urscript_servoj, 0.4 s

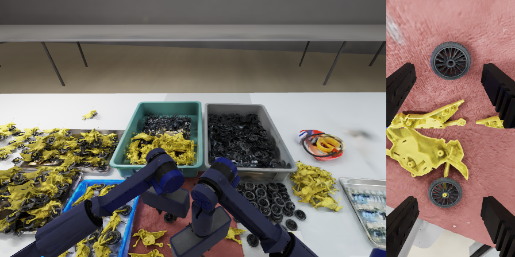R joints -12 100 42 -83 24 114 22, 510 -19 56, 0 0 -100, 54 -84 0, 47. L joints -6 103 -34 -61 -39 102 -36, 628 87 35, 1 -1 -100, -35 -94 1, 51. Base. Camera 326 0 653, 78 1 -63, 1 -100 0
servoj([-0.2029, 1.7384, 0.7385, -1.4403, 0.4205, 1.9949, 0.3838]) # right
rq_move(110) # right
servoj([-0.0981, 1.7924, -0.5924, -1.0608, -0.6813, 1.7828, -0.6344]) # left
rq_move(96) # left
set_base([0.000, 0.000, 0.0000])

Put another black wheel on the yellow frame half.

servoj([-0.0519, 1.6329, 0.7076, -1.3357, 0.5987, 1.9110, -0.2371]) # right
rq_move(113) # right
rq_move(100) # left
set_base([0.000, 0.000, 0.0001])
